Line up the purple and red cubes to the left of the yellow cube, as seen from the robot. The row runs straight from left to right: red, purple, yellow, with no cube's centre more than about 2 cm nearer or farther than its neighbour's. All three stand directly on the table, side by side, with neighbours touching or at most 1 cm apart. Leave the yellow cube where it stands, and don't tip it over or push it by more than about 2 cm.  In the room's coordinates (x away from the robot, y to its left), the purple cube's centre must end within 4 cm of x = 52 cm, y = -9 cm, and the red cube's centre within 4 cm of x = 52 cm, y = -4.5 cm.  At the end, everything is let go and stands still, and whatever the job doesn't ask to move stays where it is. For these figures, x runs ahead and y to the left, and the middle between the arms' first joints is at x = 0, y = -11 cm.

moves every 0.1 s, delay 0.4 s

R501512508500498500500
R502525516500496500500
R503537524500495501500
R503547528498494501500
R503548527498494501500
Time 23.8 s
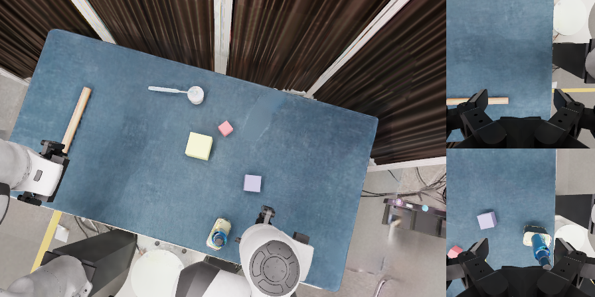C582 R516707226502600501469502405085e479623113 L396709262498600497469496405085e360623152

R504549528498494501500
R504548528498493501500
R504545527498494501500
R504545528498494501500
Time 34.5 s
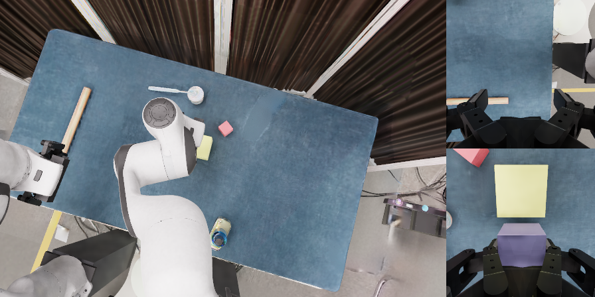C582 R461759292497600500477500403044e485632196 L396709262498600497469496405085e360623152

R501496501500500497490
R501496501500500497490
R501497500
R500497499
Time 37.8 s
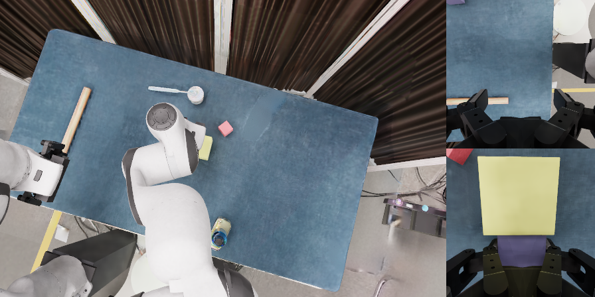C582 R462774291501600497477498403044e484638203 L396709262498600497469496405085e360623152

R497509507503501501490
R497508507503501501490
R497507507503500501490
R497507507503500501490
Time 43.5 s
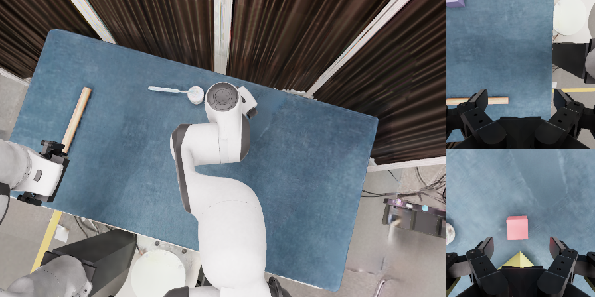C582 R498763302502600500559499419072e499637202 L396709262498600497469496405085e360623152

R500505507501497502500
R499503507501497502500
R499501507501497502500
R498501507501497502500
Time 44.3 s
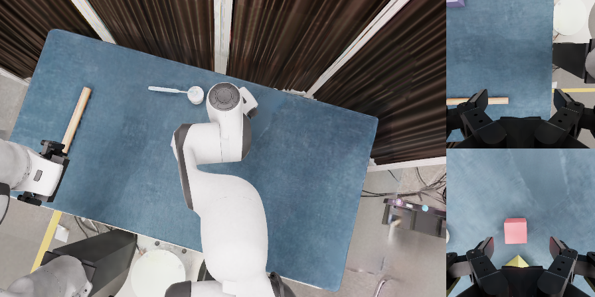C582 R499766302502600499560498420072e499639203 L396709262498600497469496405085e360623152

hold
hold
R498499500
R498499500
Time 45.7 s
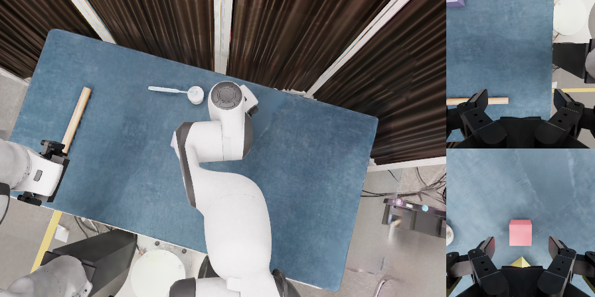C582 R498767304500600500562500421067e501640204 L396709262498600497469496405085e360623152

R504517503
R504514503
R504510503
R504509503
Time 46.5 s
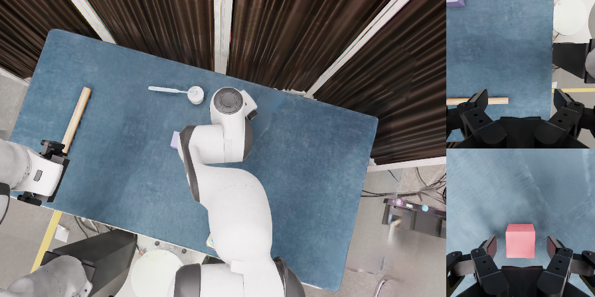C582 R498777303498600500561501421065e502645208 L396709262498600497469496405085e360623152

R503505502
R503503502
R503502502
R503502502500500498460
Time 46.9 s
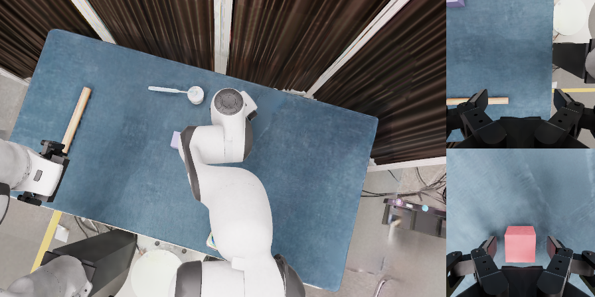C582 R498779303498600500561501421065e502646209 L396709262498600497469496405085e360623152

R501502501500501499460
R501501501500501499460
R500501500500501500460
R500500500500501500460
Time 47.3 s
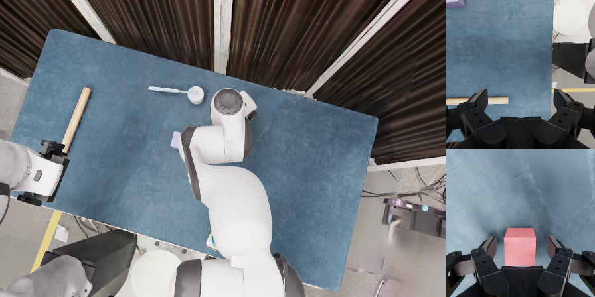C582 R499780304499600500562501422063e502647210 L396709262498600497469496405085e360623152

R500500500500501500466
R500500500500501500470
R500500500500500500470
R500500500500500500470
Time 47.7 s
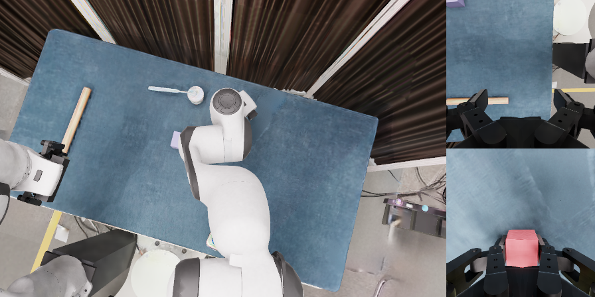C582 R499780304500600500562500421034e502647210 L396709262498600497469496405085e360623152

hold
hold
hold
hold
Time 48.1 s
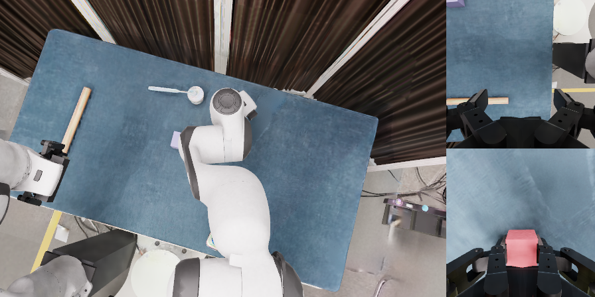C582 R499780304500600500561500421030e501647210 L396709262498600497469496405085e360623152

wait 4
R500487500
R500473500
R499454499500506500490
R497437496499513500490
R481432489498520501490
R465433484497524502490
R450452480497524502490
R443472476497523503490
R447488474496520503490
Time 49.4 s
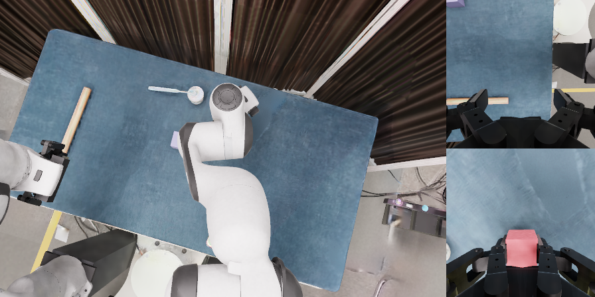C582 R500771307501600503556502417030e500644207 L396709262498600497469496405085e360623152

R451496473496520503490
R454497475496520502490
R458495477497519502490
R457493478497520502490
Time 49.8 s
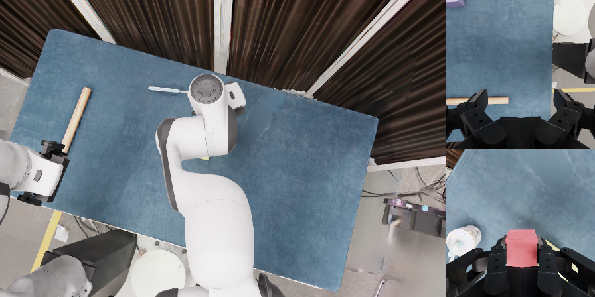C582 R487758307502600504536503407030e495637202 L396709262498600497469496405085e360623152

R456492479497520502490
R458492479498519502490
R460497479498519502490
R464500480498518501490
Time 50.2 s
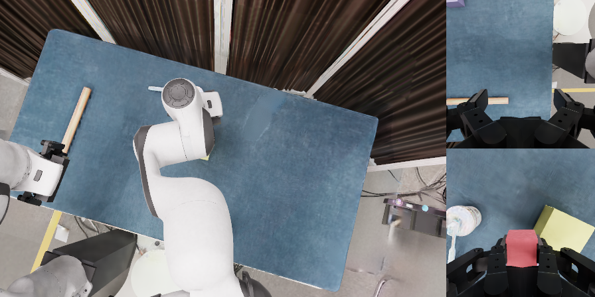C582 R473759304501600502518502402030e489637202 L396709262498600497469496405085e360623152

R470503481498517501490
R476504484498514502490
R485503487498510502490
R491507490498509502490
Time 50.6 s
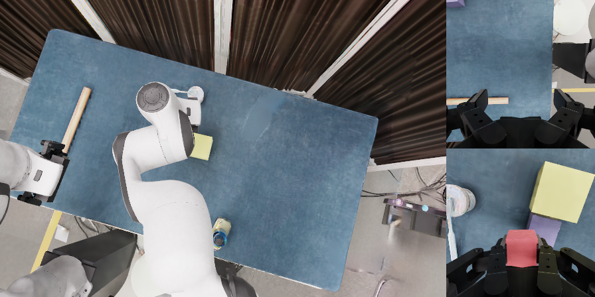C582 R461759302501600502502502400030e485637201 L396709262498600497469496405085e360623152

R495510492498508502490
R496512493499507502490
R495512494499506503490
R495511494499506503490
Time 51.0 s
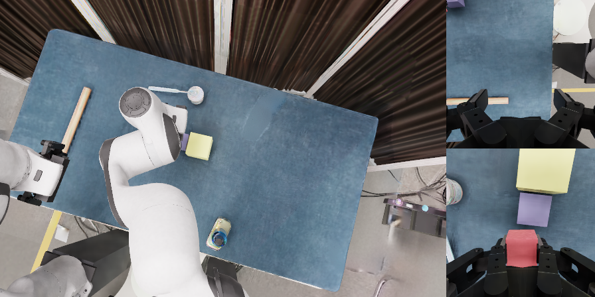C582 R452760299502600502488502401030e481637201 L396709262498600497469496405085e360623152

R495510493499505503490
R494509494499505502490
R495507494499505502490
R495504494499504502490
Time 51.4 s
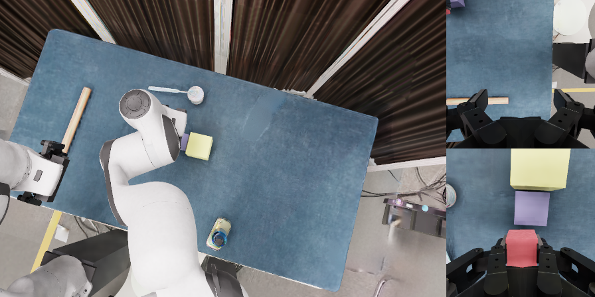C582 R451763299502600501482502402030e480638202 L396709262498600497469496405085e360623152

R496502495499502502490
R497500495499502503490
R497499496499501503490
R498499496
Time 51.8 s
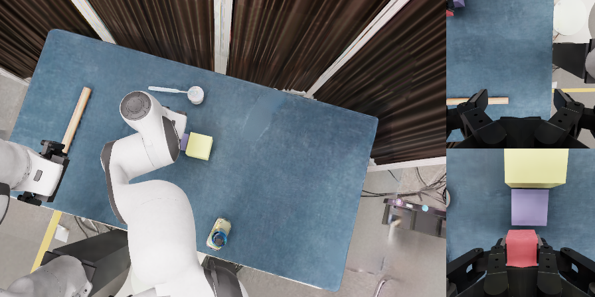C582 R451766298502600501478501402030e480639203 L396709262498600497469496405085e360623152

R499499496
R500499496
R501499497
R501498497
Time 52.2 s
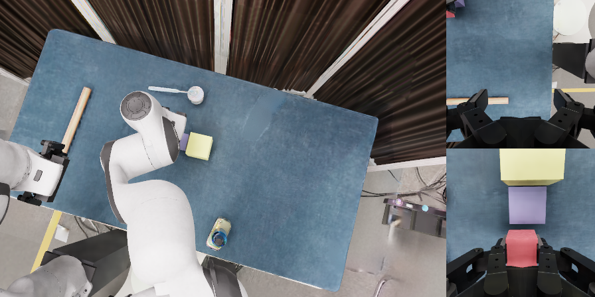C582 R450767298501600500476501403030e479639203 L396709262498600497469496405085e360623152

R501498498
R501497498
R501497499
R500497499
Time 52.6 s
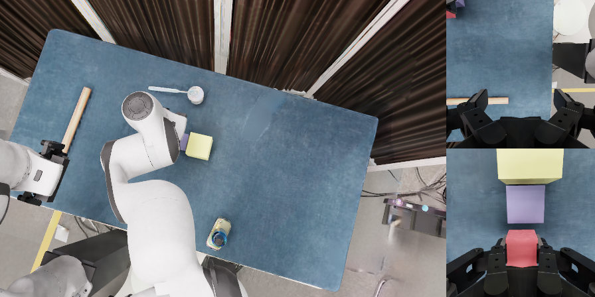C582 R450767297500600500476500403030e479639203 L396709262498600497469496405085e360623152

R500498499
hold
hold
hold
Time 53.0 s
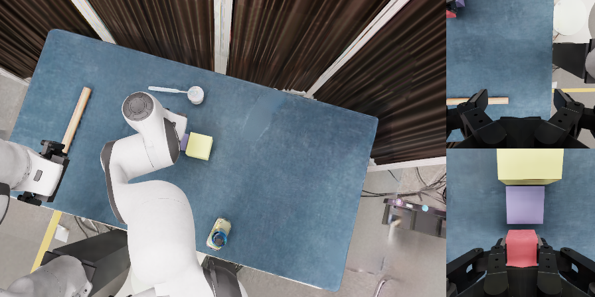C582 R450767297500600500477500403030e480639203 L396709262498600497469496405085e360623152

hold
hold
R500508500
R500515500
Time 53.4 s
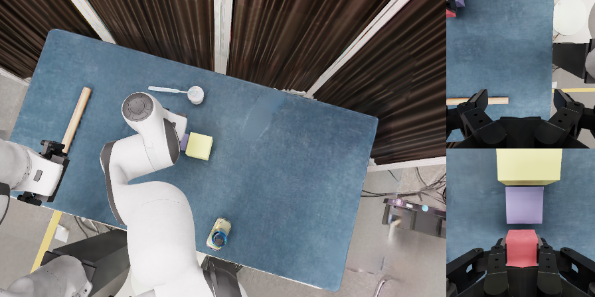C582 R450766297500600500477500403030e480639203 L396709262498600497469496405085e360623152

R500523500
R500527501
R499525503
R499524504
R499521505
R500518506
R500516506
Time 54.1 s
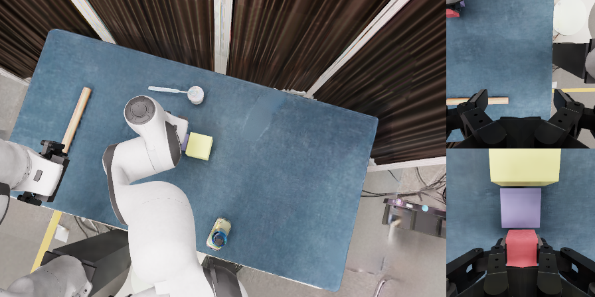C582 R450770295500600500477499403030e479639204 L396709262498600497469496405085e360623152

R500515506
R500515506
R499513506
R499513506
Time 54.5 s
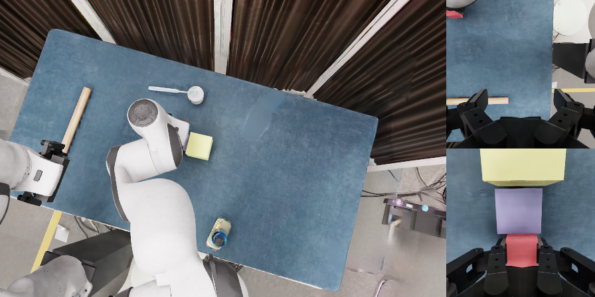C582 R450774295499600499477499403030e479641205 L396709262498600497469496405085e360623152

R499512506
R500511506
R500510506
R499509507
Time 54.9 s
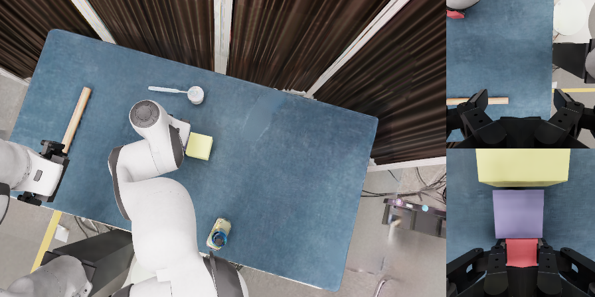C582 R451777295499600499476499403030e479642206 L396709262498600497469496405085e360623152

R499508507
R499507507
R499507506
R500505506
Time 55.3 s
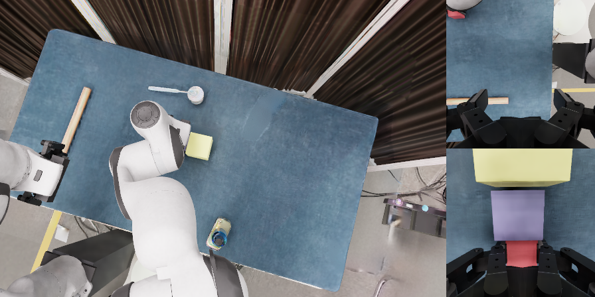C582 R451778295499600499476499403030e479643207 L396709262498600497469496405085e360623152

R500503505
R501501504
R501499502
hold
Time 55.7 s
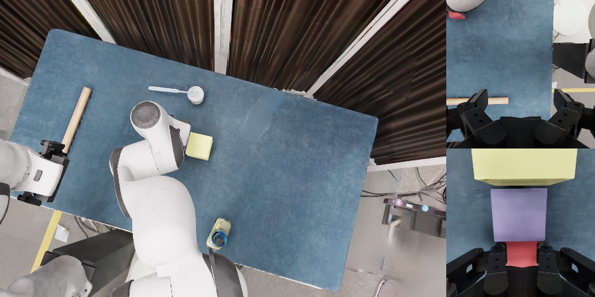C582 R451779295499600499476499403030e479644207 L396709262498600497469496405085e360623152

hold
R500499498
R500499498
R500499498
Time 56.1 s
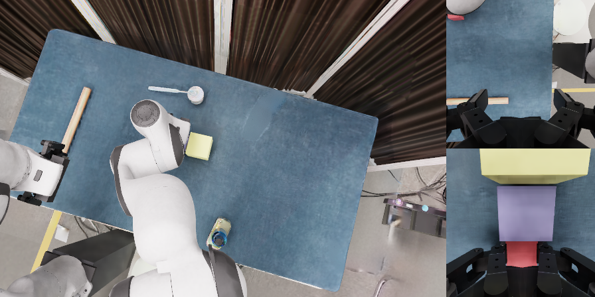C582 R450780297500600500477500403030e479645209 L396709262498600497469496405085e360623152

R500499498
R500499498
R500499498
R500499498
R500499498
R500499498
R500499498
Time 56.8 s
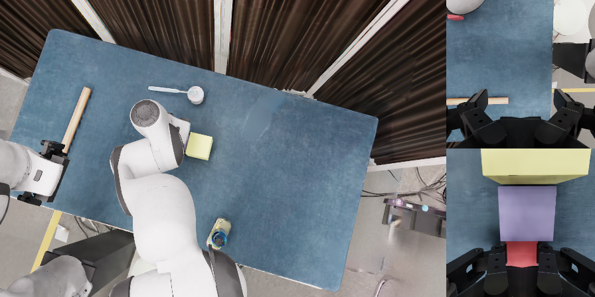C582 R451780297500600500477500403030e479645209 L396709262498600497469496405085e360623152

R500499498
R500499498
R500499498
R501499498
R501499498
R501499498500499500521
R500499498500499500521
R500492499500499500521
R500485499500500500514
R500471499500500500505
R500459499
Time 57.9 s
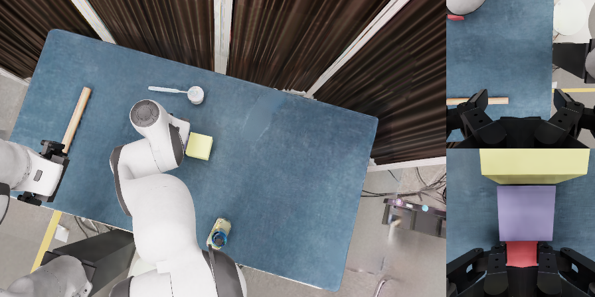C582 R450780297500600500477500403034e479645208 L396709262498600497469496405085e360623152

R499448498
R499441497
R499444496500500501534
R499451495500500502534
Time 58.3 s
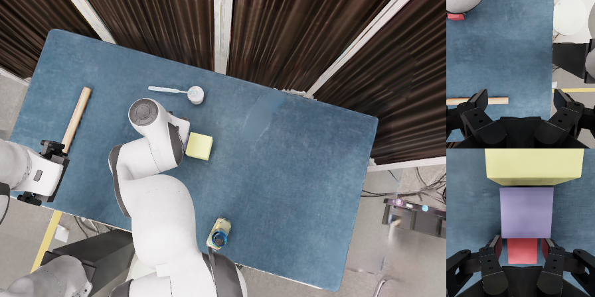C582 R451776297501600500477500403051e479643207 L396709262498600497469496405085e360623152

R499469495499500502531
R498485495499500503522
R498497495499500503513
R497503496499500503505
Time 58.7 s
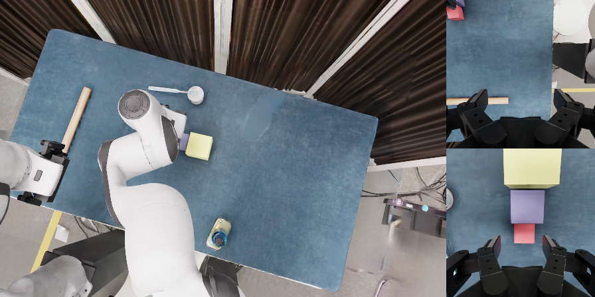C582 R451760298502600501478501403059e479637201 L396709262498600497469496405085e360623152

R497504497499500503500
R497503499499500503500
R497501500499500503500
R498501501
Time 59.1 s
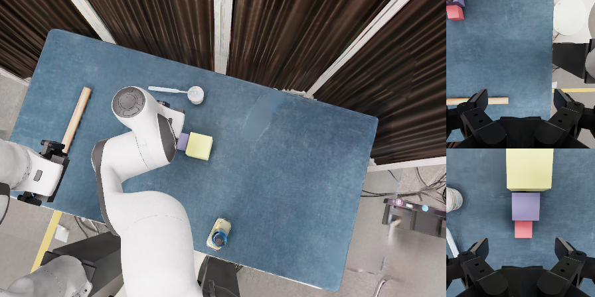C582 R451754297503600501478502403085e480633197 L396709262498600497469496405085e360623152

R498501502
R499501502
R499501502
R499501502
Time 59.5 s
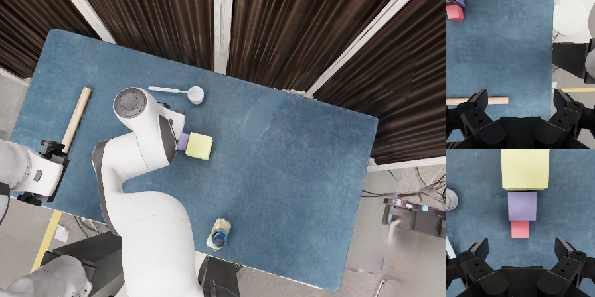C582 R451754296502600500477501403085e480633197 L396709262498600497469496405085e360623152

R499501502
R499501502
R499501502
R500501502
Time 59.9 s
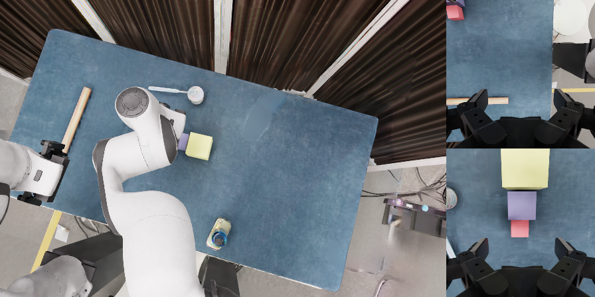C582 R451754296501600500477500403085e481633197 L396709262498600497469496405085e360623152

R500501502
R500501502
R500501502
R500500502
R500500502
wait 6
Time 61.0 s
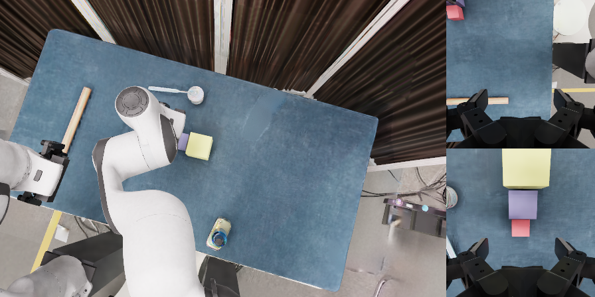C582 R450755296500600500478500403085e481634197 L396709262498600497469496405085e360623152

hold
hold
hold
hold
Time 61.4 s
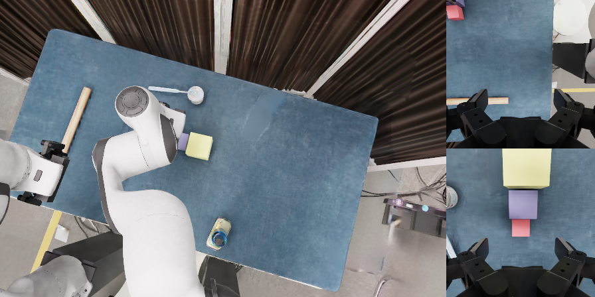C582 R450755297500600500478500403085e481634197 L396709262498600497469496405085e360623152

hold
hold
hold
hold
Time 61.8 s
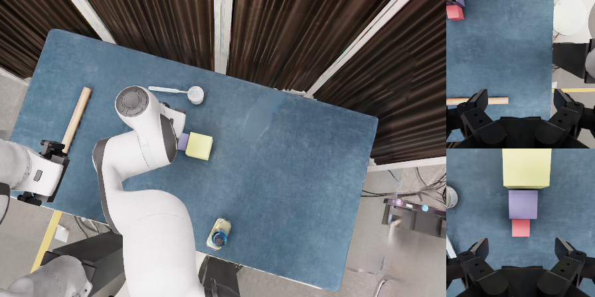C582 R450755297500600500478500403085e481634197 L396709262498600497469496405085e360623152

hold
hold
hold
hold
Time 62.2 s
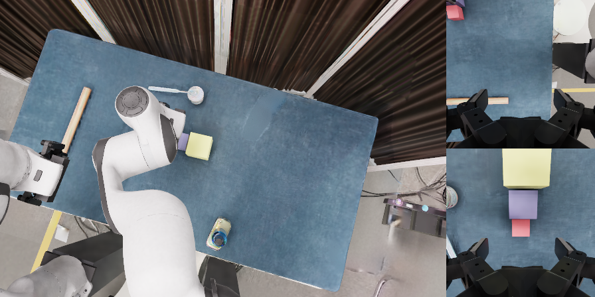C582 R450755297500600500478500403085e481634197 L396709262498600497469496405085e360623152

done
